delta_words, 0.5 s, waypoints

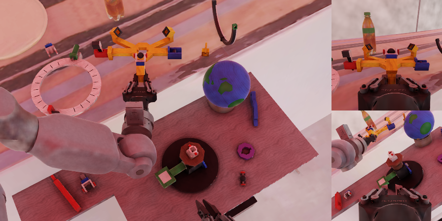R 88 862 191, -39 50 77, 88 45 15, 18. L -70 854 569, 0 27 96, 100 -1 0, 16. Camera 882, 0 89 46, 100 0 0

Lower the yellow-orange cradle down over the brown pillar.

R open 1 L right 13 up 40 near 50 cw 8 close 16
